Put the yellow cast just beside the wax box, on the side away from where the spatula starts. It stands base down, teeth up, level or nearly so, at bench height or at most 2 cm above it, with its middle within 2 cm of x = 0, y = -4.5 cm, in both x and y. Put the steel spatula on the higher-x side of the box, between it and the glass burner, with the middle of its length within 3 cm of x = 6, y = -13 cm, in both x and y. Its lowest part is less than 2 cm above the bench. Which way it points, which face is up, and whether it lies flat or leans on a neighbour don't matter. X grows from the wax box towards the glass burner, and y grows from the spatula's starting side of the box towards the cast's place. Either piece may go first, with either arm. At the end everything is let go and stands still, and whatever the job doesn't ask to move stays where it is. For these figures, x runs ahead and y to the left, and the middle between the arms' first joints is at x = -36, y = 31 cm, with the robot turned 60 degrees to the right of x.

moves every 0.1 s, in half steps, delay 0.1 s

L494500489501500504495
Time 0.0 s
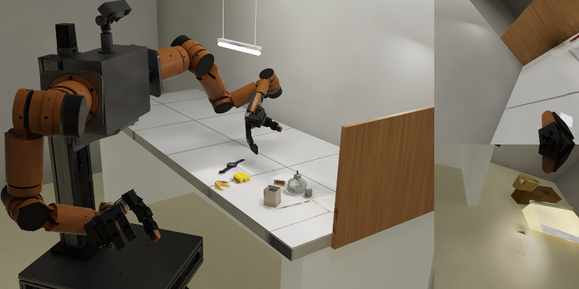C520 R448685552572564473535499594150e361675581 L565684794589536472470499404151e505667857

L488500479501498508495
L487498475501498508500e504488518
L488498479500498506500e503482531
L486502484503500508493
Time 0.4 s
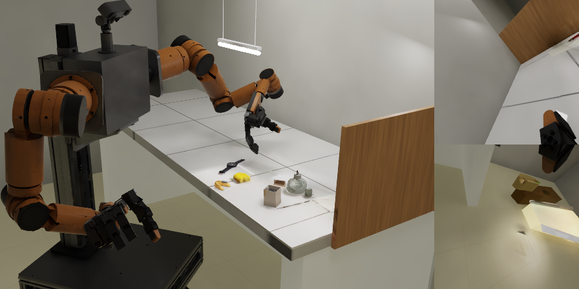C520 R448685552572564473535499594150e361675581 L563683790588541474472498404146e506666858

L486500480503500509493
L488498474502498510500e510488509
L488498473501498508500e509486514
L483502476503500509500
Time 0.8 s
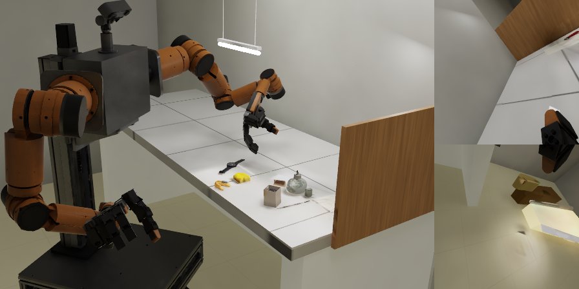C520 R448685552572564473535499594150e361675581 L560683785585547476474498403140e507664859

L485500476502498510500
L487498475501498508500
L493498486
L493500486499500504492
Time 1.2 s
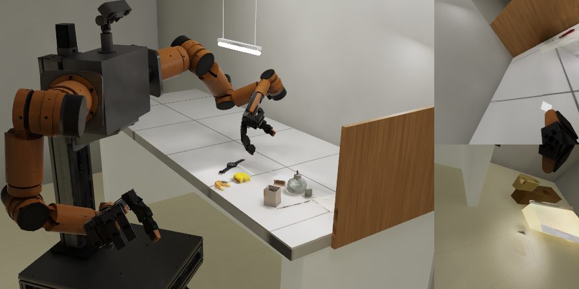C520 R448685552572564473535499594150e361675581 L557683781582553478475497403140e509663858

L488500479501498508492
L486498473502498510500
L486498473501498508500
L487498475501498508500
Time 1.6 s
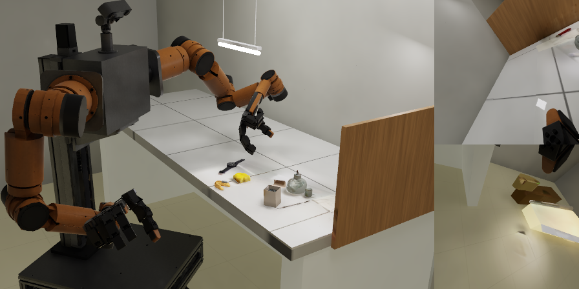C520 R448685552572564473535499594150e361675581 L555683776579558479477497403132e511664855

L487500475502498510500
L487500475503500508500
L493498486
L493498486500498506492
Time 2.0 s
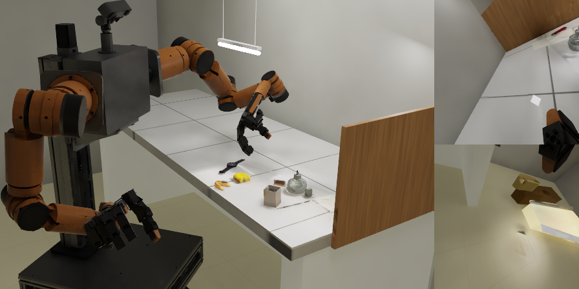C520 R448685552572564473535499594150e361675581 L552683771575563481478497402132e512664852

L488500479502498510492
L487500475501498508500
L487498475501498508500
L487498475501498508500
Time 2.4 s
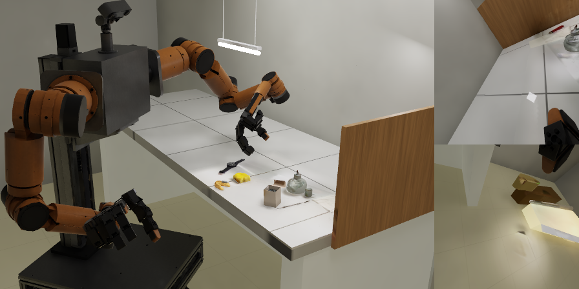C520 R448685552572564473535499594150e361675581 L549683767571568483480497402124e514664849

L487500475501498508500
L485500476502498510500
L492498484
L492500484501500504493
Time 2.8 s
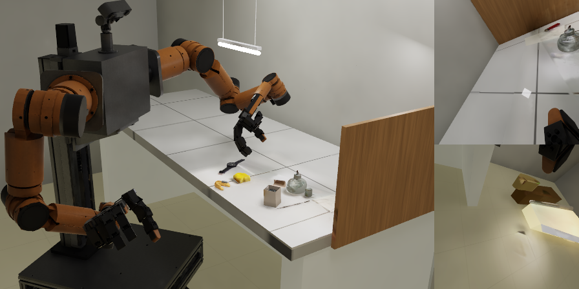C520 R448685552572564473535499594150e361675581 L547683762567573485482496402124e515664846

L486502480503498508493
L485500476501498508500e500508470
L485500476501500508500e500508470
L485502476502498510500
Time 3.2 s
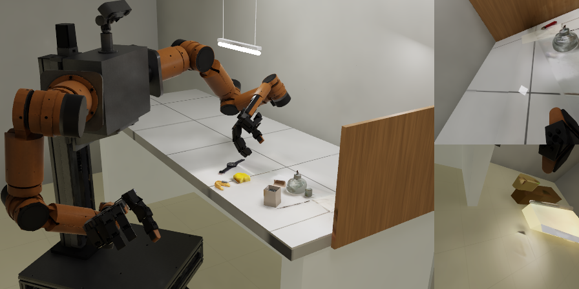C520 R448685552572564473535499594150e361675581 L544683758563576487484497401118e515665842

L485502476502498510500
L485500476501498508500
L485502478501498508493
L484504478501498508493
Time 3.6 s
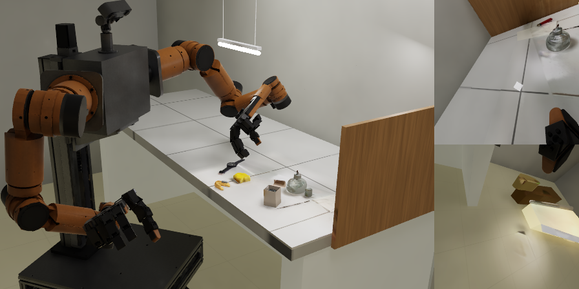C520 R448685552572564473535499594150e361675581 L541684753558581489486497401115e515666837

L483504476501498508500
L483504476501498508500
L484504478502498510500
L484502478502500510500
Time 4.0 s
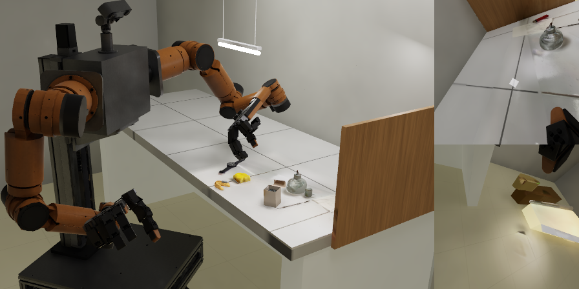C520 R448685552572564473535499594150e361675581 L537685748552585491488497401111e515667833

L484502478501500508500
L484504478501498508493
L482506479501498508493
L482506479501498508500
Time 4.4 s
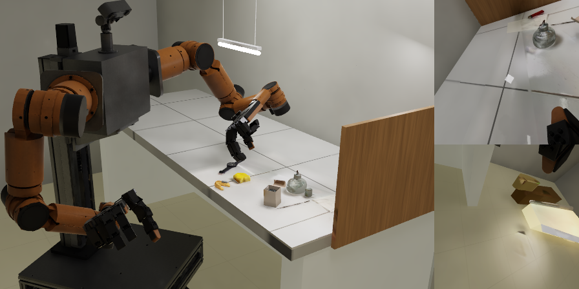C520 R448685552572564473535499594150e361675581 L533686744547588492489497401105e514668830

L482506479503498508500
L482506479503498508500
L482506479501498508500
L482506479501498508500
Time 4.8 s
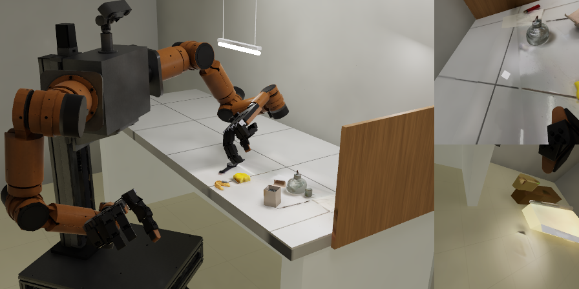C520 R448685552572564473535499594150e361675581 L530687739541591494491498400105e513669826

L489504487
L489504487499500504494
L483506483501498508494
L480508482501498508500
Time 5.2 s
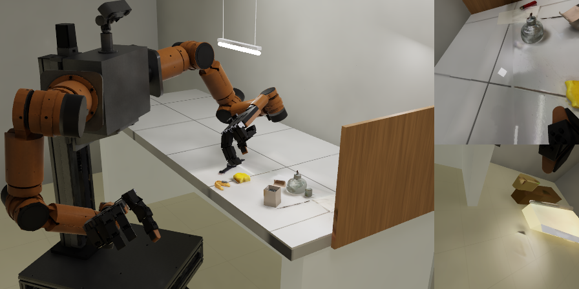C520 R448685552572564473535499594150e361675581 L526688736537593495492498400099e511670824

L482508481501500508500
L480508482503498508500e487506475
L480508480503498508500e485508476
L482506479501498508500
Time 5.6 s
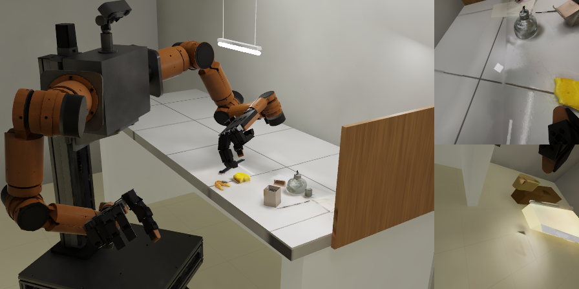C520 R448685552572564473535499594150e361675581 L522690732531595497494499400099e509671820

L487504488
L487506488500500506494
L483508483501500508494
L480508482501498508500
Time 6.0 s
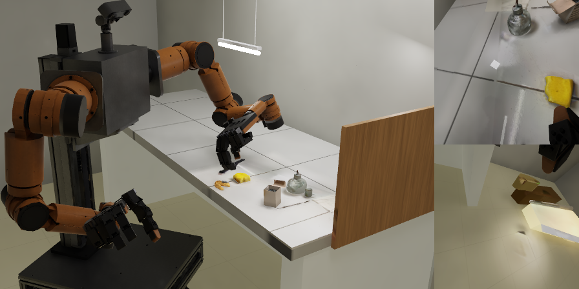C520 R448685552572564473535499594150e361675581 L519692729526596498494499400094e507672817

L480508482503498508500
L480510482503498508500
L480508482500498506500
L480508482501498508500
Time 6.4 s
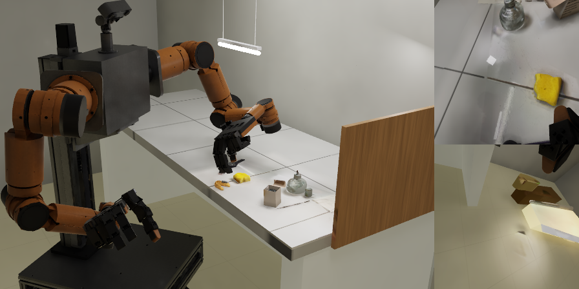C520 R448685552572564473535499594150e361675581 L515693725521598500496500400094e505672814

L487506488500500506500
L487506488500500506493
L481508483503498508493
L480508482502498506500
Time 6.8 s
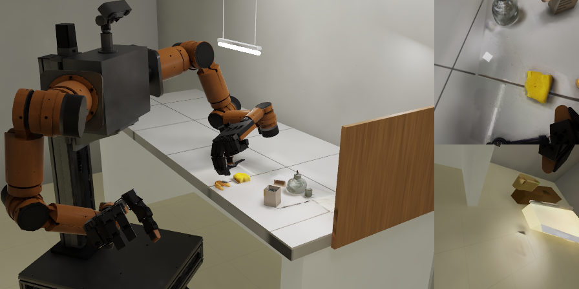C520 R448685552572564473535499594150e361675581 L512695721516599501497501400087e502673812

L483506483500498506500
L484506487500498506500
L487506488502500506500
L487506488502500506500
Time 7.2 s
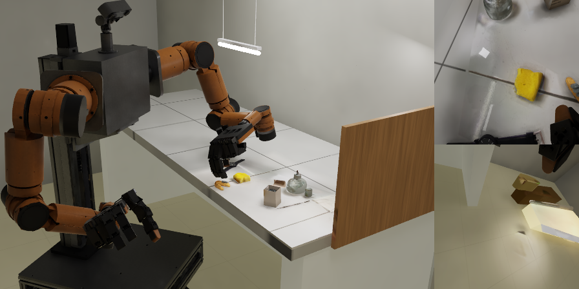C520 R448685552572564473535499594150e361675581 L508696718511599502498502400087e500674810

L490504489
L490506491499500504500
L490506491
L493502494501498502500
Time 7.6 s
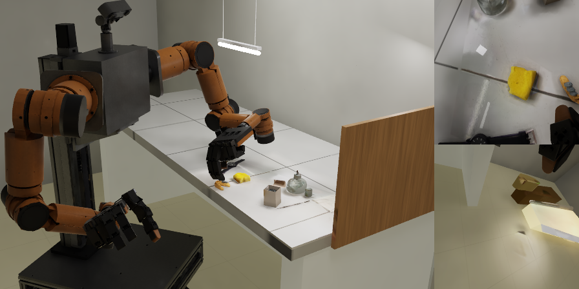C520 R448685552572564473535499594150e361675581 L506698716508600502499502400087e499674808

L494502496501498504500
L493504494
L493502494
L494502496501500502500
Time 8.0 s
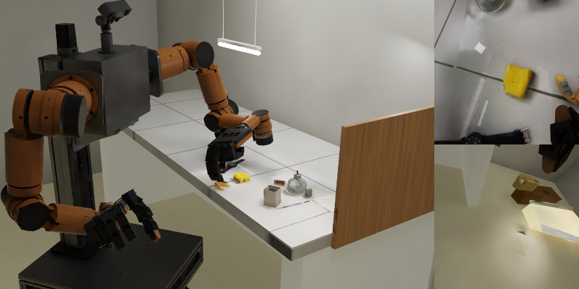C520 R448685552572564473535499594150e361675581 L505698714506600503499503400087e498674808

L494502496
L494502496
L496502495501500502500
L497502497
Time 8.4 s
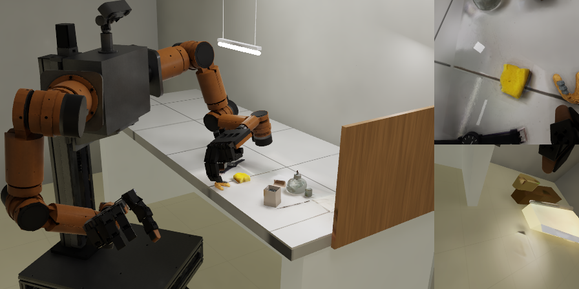C520 R448685552572564473535499594150e361675581 L504699714505600503500503400087e497674807

L497502497
L497502497501500502500
L495502498
L497500497
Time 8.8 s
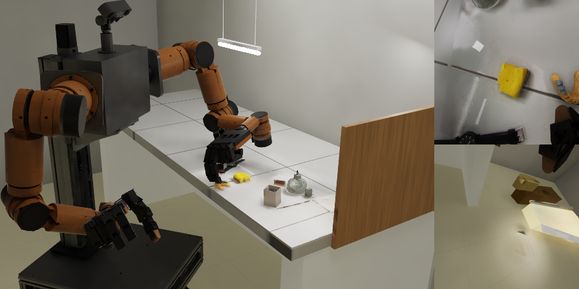C520 R448685552572564473535499594150e361675581 L503699713504600503500503400087e497674806

L497502497499500503500
L497502497
L497502497
L497502497501498502500
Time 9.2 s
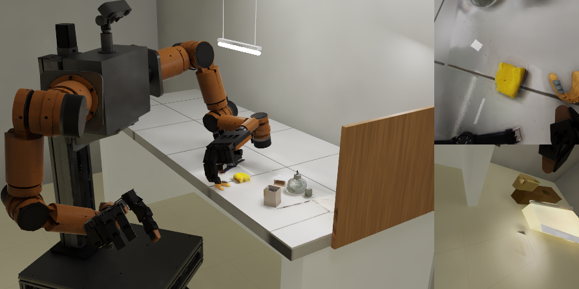C520 R448685552572564473535499594150e361675581 L503699712503600503500503400087e497674806

L495502498
L497500497
hold
hold
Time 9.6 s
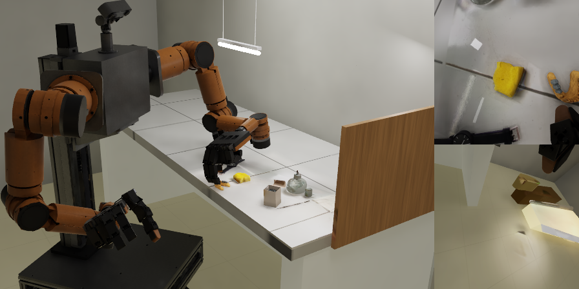C520 R448685552572564473535499594150e361675581 L502699712502600503501503400087e496674806

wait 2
L500502500
L502504499
L502504499
L502504499
L502504499
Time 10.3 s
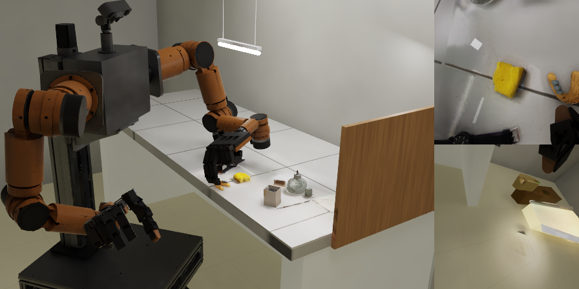C520 R448685552572564473535499594150e361675581 L502700711502600503501503400087e496674805

L502504499
L502506499
L502506499
L502504499
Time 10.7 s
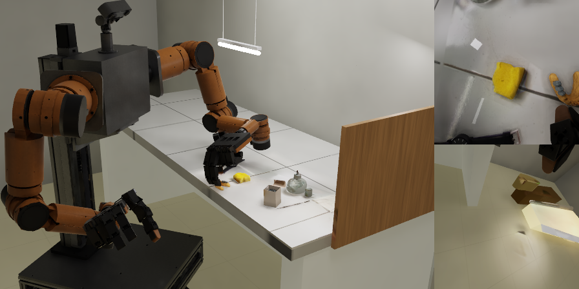C520 R448685552572564473535499594150e361675581 L503701711502600503500503400087e496674805

L502504499
hold
L502504499
L502504499
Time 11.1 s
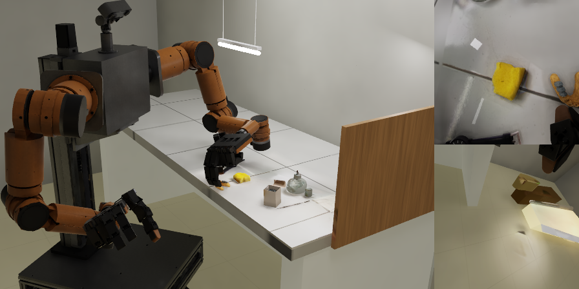C520 R448685552572564473535499594150e361675581 L503702711502600503501503400087e496674805

L500504500
L500506500
L500506500
L498504501
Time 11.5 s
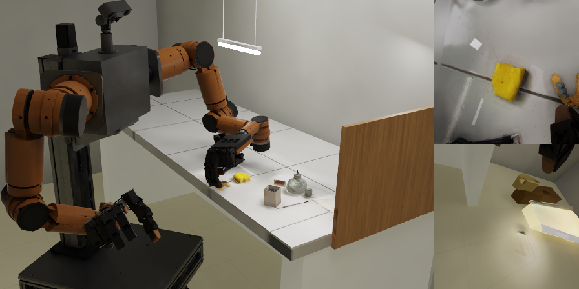C520 R448685552572564473535499594150e361675581 L503703711502600503500503400087e496674805

L498504501
L500506500
L500506500
L500506500
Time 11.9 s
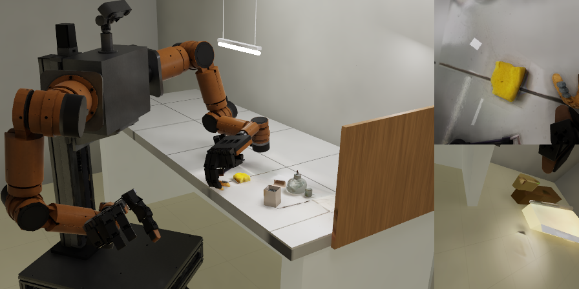C520 R448685552572564473535499594150e361675581 L503704711502600503500503400087e496674805

L500506500
L500504500
L500504500
L500506500
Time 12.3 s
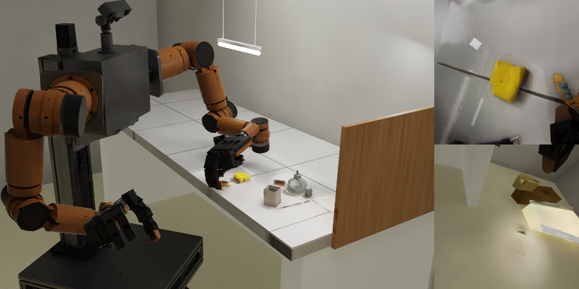C520 R448685552572564473535499594150e361675581 L503705711502600503500503400087e496674805

L500506500
L500506500
L500504500
L498504501
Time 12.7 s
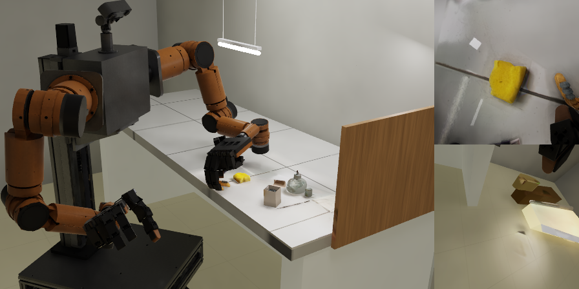C520 R448685552572564473535499594150e361675581 L503706711502600503500503400087e496674805

L498506501
L500506500
L500506500
L500506500
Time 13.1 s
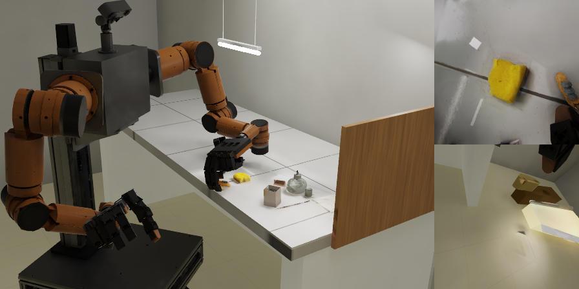C520 R448685552572564473535499594150e361675581 L503707711502600503500503400087e495674805

hold
L500504500
L500504500
hold
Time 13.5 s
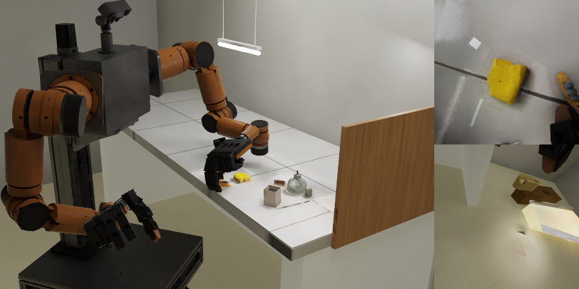C520 R448685552572564473535499594150e361675581 L503708711502600503500503400087e495674805

L500504500
L500506500
L500504500
L500504500
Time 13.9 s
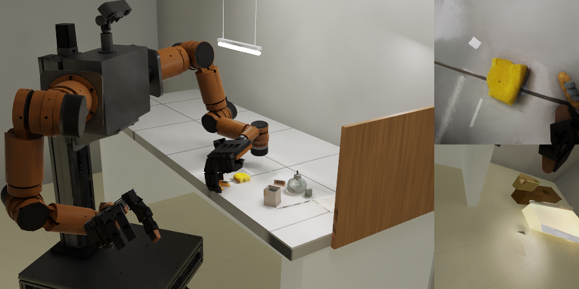C520 R448685552572564473535499594150e361675581 L503708711502600503500503400087e495674805

L500504500
L500504500
L500504500
L498504501
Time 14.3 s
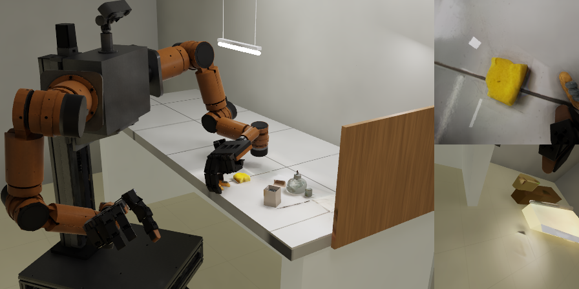C520 R448685552572564473535499594150e361675581 L503709711502600503500503400087e495674805

L498504501
L500506500
L500506500
hold
